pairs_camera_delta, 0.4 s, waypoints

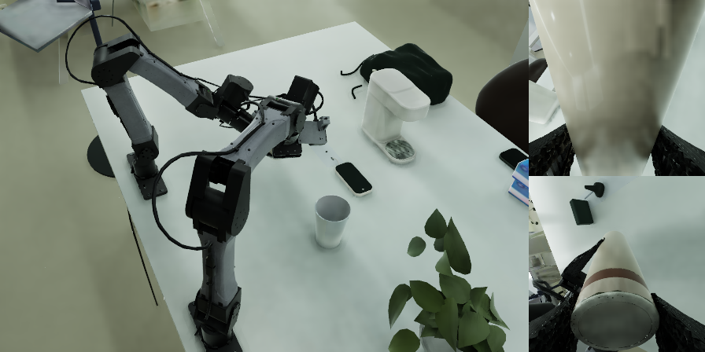R 46 -91 1193, -5 10 99, 9 99 -9, 63. L 39 -82 1316, 83 55 10, -54 83 -11, 64. Camera 999, 0 -70 -71

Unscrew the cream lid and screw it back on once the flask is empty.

R: position x=+0 y=-1 z=-1 rotation rx=+1.0 ry=-1.7 rz=-21.1 grip=-40 | L: position x=+0 y=+0 z=+0 rotation rx=-0.1 ry=-0.1 rz=-0.1 grip=-41
